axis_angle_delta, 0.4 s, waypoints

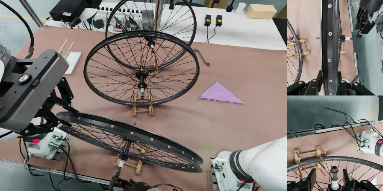R -146 -1 313, 19 52 -83, 8 84 54, 54. L -20 145 514, -2 -22 -97, -99 11 -1, 30. Camera -105 -63 839, 48 8 -87, 16 -99 0

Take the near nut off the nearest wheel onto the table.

right position: 0.9 2.2 -2.8; rotation: 0.20 0.57 -0.79 1.3; gripper: 5.4
left position: 0.0 0.0 0.0; rotation: 0.90 -0.17 0.41 0.1; gripper: 0.0
